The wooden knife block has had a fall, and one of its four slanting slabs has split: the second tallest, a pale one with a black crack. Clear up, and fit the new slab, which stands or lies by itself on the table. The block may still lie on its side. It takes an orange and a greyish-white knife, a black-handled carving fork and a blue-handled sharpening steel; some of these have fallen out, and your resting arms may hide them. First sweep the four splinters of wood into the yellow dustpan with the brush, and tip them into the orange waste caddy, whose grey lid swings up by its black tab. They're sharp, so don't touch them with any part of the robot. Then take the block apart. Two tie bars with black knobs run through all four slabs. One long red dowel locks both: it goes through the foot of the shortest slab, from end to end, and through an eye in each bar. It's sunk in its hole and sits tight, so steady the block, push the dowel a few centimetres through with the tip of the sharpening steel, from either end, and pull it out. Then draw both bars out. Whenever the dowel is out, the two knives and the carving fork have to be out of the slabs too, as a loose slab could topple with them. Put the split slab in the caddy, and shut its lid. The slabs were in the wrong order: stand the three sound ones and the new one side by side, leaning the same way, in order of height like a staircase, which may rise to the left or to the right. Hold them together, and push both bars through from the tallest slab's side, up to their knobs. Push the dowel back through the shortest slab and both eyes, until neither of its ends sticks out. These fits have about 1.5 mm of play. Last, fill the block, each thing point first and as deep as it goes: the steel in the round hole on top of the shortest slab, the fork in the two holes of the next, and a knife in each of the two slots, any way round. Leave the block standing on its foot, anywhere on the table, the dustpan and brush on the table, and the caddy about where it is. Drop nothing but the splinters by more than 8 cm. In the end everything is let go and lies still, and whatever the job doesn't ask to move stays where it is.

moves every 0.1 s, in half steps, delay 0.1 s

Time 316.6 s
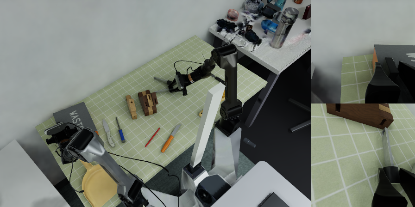C553 R527781491428570500469469590028 L382765417454526585588498548034

hold
L500474500500500500540
L500446500500500500540
L490408501504490502539
L481382506506480503519
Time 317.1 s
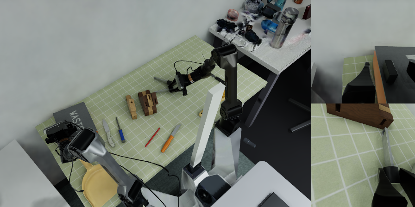C553 R527781491428570500469469590028 L381761417453526584587498550074

L477370507512468501507
L479362507518460496500
L490372503523460487500
L502384500526462479500
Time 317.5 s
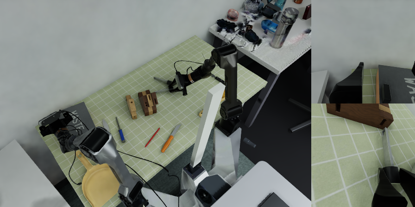C553 R527781491428570500469469590028 L378743417439523576577495563086

L516408502527468471500
L529426505526472467500
L539450509523478461500
L546466515521484459500
